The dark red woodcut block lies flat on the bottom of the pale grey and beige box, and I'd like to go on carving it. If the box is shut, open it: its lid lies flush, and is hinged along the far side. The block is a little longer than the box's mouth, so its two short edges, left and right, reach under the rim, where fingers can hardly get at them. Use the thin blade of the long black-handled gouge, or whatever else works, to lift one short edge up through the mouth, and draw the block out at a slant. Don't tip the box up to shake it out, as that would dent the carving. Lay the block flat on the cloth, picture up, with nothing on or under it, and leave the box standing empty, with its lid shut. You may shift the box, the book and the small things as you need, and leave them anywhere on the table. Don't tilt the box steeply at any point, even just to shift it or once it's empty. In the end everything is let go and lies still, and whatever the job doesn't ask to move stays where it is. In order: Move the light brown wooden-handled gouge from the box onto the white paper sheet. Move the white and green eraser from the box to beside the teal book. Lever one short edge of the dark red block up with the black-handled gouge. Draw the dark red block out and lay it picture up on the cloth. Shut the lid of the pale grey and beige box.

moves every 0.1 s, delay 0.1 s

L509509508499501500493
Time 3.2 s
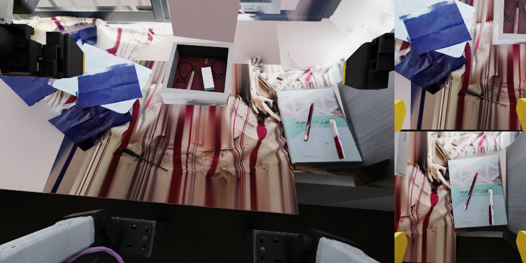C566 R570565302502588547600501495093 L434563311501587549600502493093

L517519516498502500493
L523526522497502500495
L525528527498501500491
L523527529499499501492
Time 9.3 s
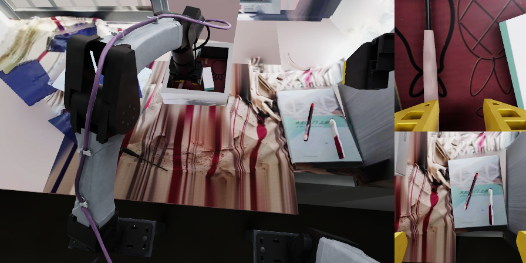C566 R570565302502588547600501495093 L487637359503598519598501481034

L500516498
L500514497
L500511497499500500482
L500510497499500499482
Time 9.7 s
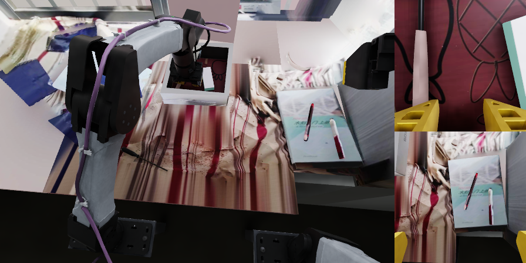C566 R570565302502588547600501495093 L487639359503598520598501481026

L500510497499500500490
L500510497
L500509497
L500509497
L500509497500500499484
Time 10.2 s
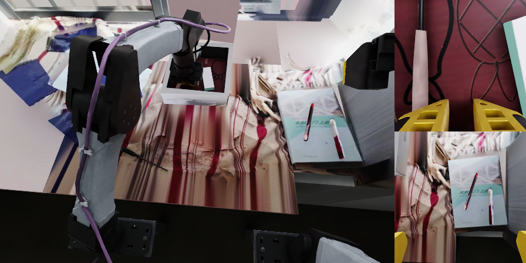C566 R570565302502588547600501495093 L487639359503598520598501481017

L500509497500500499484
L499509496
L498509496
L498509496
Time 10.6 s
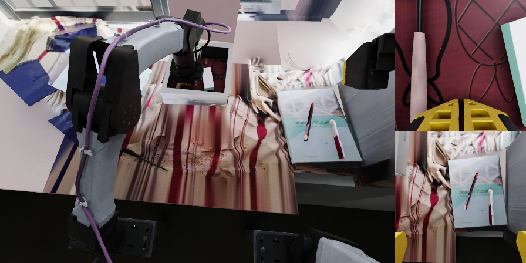C566 R570565302502588547600501495093 L487639360503598520598500481000

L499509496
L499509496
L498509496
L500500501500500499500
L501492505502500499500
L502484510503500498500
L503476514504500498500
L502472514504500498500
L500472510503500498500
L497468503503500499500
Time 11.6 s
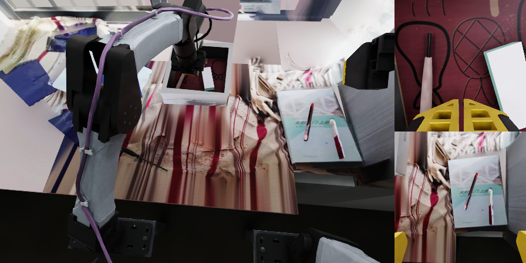C566 R570565302502588547600501495093 L489631365506596527598499481000

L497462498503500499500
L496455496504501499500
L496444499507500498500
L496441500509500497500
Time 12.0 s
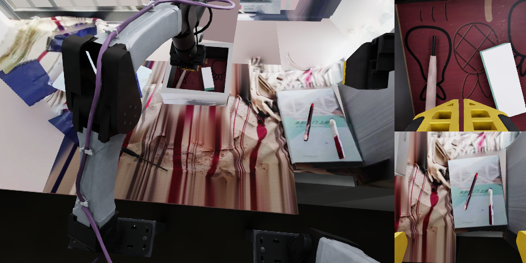C566 R570565302502588547600501495093 L489625365506596526598499481000

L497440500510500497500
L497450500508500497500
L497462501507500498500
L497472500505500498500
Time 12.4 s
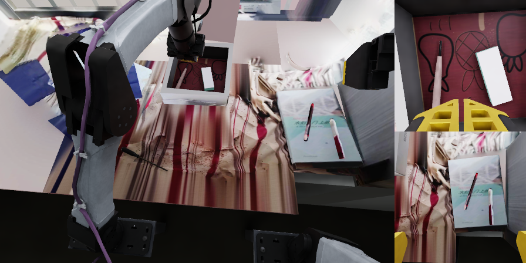C566 R570565302502588547600501495093 L489616365507595531598499482000

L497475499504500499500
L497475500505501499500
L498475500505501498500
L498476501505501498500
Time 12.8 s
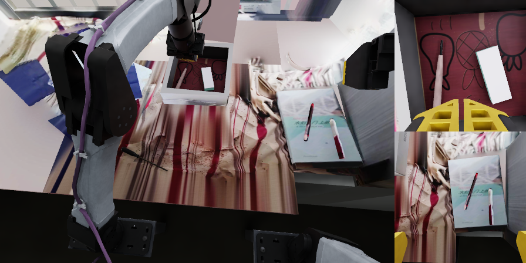C566 R570565302502588547600501495093 L489616365506595530598499482000

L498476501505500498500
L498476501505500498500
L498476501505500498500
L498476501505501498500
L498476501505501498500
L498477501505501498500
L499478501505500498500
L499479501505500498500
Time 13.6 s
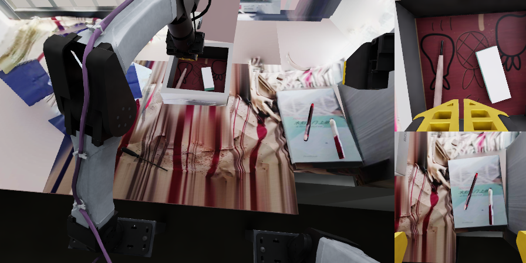C566 R570565302502588547600501495093 L489615365507595531598499482000

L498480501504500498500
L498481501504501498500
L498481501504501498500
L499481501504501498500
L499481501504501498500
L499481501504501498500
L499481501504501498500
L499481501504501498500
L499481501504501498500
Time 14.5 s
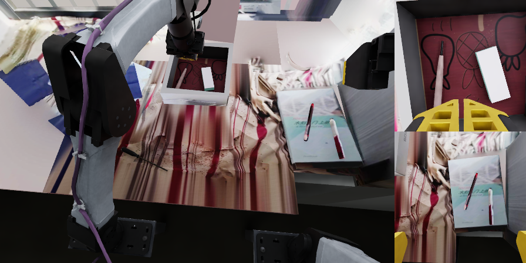C566 R570565302502588547600501495093 L489614365507595531598499482000

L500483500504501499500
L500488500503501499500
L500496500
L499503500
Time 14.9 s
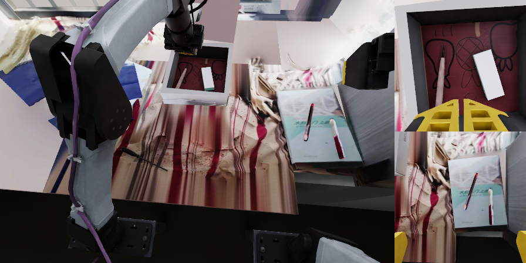C566 R570565302502588547600501495093 L489609365508593535598498482000

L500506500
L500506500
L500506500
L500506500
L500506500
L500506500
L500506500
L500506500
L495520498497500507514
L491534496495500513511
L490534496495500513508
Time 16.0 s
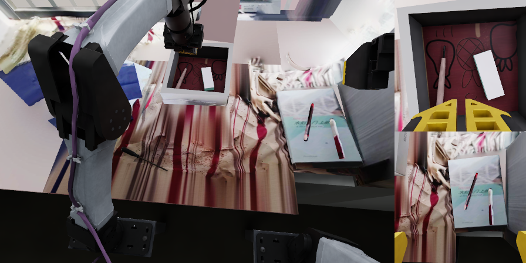C566 R570565302502588547600501495093 L488609365506593536598501482012

L489547493493500517509
L489559491491500520509
L491557492491500518506
L490560493491500518508
